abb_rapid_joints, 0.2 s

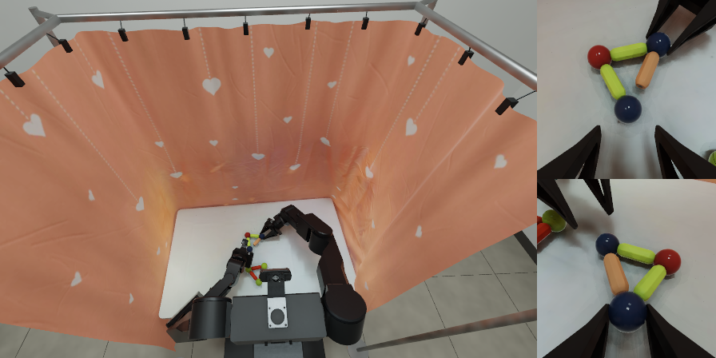R joints -62 3 82 -31 15 67 -56, 461 43 31, -39 78 -48, 88 47 4, 33. L joints 4 -30 -41 118 20 27 -57, 359 131 53, 66 -23 -71, -34 -94 0, 51. Camera -117 26 1252, 63 -2 -78, -3 -100 -1
T_ROB_R: MoveAbsJ [-61.7,3.3,82.4,-31.4,14.6,66.7,-55.6], vmax, fine, tool0;
T_ROB_R: g_MoveTo 33.0;
T_ROB_L: MoveAbsJ [4.2,-29.5,-40.9,117.8,19.8,27.5,-56.7], vmax, fine, tool0;
T_ROB_L: g_MoveTo 50.7;

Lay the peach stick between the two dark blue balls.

T_ROB_R: g_MoveTo 22.9;
T_ROB_L: MoveAbsJ [4.8,-29.1,-41.1,117.1,19.7,27.3,-56.9], vmax, fine, tool0;
T_ROB_L: g_MoveTo 51.6;
